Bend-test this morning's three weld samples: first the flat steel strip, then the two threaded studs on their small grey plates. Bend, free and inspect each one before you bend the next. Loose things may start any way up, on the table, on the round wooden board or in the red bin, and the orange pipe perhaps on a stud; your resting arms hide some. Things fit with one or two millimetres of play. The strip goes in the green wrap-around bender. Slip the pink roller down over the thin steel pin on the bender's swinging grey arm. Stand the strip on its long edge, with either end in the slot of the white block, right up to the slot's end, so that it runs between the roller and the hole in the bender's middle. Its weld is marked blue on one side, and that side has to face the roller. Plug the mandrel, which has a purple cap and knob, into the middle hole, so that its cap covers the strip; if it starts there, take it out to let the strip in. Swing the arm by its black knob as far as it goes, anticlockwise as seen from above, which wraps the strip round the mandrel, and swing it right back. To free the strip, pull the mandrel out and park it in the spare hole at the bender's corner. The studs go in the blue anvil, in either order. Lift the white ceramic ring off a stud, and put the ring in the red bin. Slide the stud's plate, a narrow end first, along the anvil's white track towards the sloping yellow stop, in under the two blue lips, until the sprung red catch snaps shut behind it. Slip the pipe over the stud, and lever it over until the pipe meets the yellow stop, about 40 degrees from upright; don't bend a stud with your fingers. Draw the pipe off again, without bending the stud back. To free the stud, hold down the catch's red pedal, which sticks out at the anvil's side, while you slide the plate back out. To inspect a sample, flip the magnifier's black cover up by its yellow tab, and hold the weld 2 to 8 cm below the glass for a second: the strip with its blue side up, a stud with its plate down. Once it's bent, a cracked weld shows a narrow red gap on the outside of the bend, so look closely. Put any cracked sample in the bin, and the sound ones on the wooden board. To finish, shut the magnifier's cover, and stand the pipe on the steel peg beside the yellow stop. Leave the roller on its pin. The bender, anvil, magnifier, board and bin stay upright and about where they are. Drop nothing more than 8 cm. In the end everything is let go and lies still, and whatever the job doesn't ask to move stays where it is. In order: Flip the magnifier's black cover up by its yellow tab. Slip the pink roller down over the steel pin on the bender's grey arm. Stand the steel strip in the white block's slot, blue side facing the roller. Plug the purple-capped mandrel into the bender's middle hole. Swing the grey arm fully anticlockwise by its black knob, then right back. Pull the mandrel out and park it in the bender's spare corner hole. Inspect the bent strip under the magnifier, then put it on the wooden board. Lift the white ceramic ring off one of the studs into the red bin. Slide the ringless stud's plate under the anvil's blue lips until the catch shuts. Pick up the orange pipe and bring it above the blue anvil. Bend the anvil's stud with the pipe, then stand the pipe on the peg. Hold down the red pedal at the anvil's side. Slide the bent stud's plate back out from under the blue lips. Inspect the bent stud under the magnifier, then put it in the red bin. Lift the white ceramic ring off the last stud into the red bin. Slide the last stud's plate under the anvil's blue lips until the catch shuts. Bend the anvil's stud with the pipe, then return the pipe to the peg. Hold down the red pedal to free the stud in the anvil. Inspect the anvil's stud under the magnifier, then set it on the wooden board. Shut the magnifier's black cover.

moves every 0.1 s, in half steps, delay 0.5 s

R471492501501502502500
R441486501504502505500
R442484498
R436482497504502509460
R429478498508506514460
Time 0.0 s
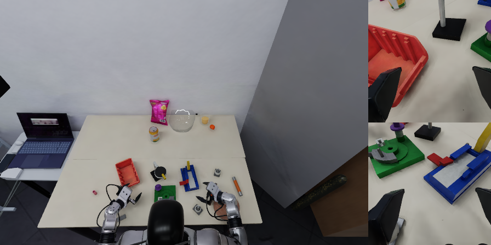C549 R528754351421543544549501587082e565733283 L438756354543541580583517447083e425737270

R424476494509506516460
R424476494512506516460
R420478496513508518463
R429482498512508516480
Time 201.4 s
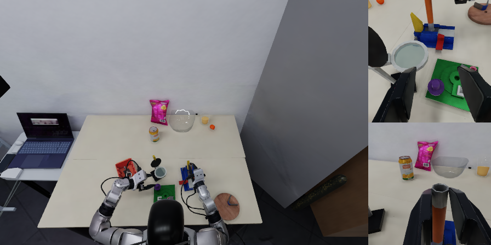C549 R516732379466501594594501534019e550744294 L467731355581547535536507407048e415722298

R499502506494500499490
R498500511489500498490
R498502514483500497490
R499502516483500497490
R499502513486498498490
R499504513485498496490
R499506516483500497490
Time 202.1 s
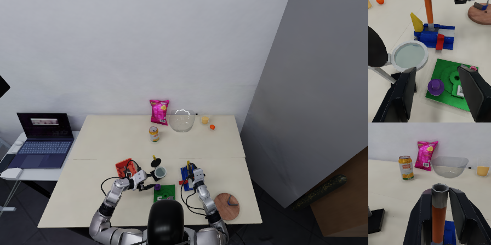C549 R515732380466502594594501534019e550744296 L467731355581547535536507407048e415722298

R499506513483500497490
R501506514484500499490
R499506516483500497490
R501508514484500499490
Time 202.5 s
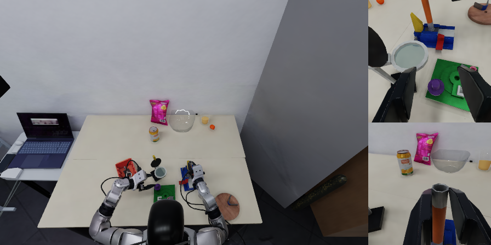C549 R515732383466511593594502534019e549742301 L467731355581547535536507407048e415722298

R499508513483500497490
R501508514483500497490
R501508514483500497490
R502510513484502499490
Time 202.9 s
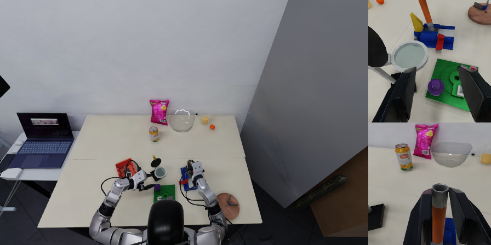C549 R514732385466520592594504534019e549740305 L467731355581547535536507407048e415722298

R501510514483502497490
R501510512485502496490
R501510512483500497490
R499510513483500497490
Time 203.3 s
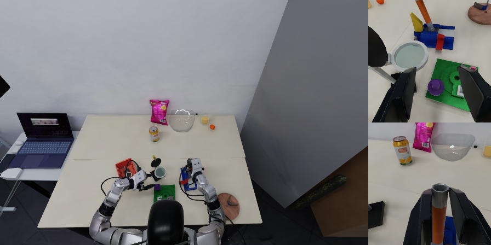C549 R514733387466527590594505534019e548738310 L467731355581547535536507407048e415722298

R501510512483500497490
R501512512483500497490
R499512513483500497490
R501510512485502496490
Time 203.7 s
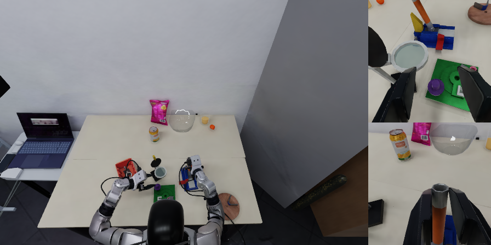C549 R513734390466535587594506533019e546735314 L467731355581547535536507407048e415722298

R501512512483502497490
R501512512483500497490
R500512510484500499490
R500512510483500497490
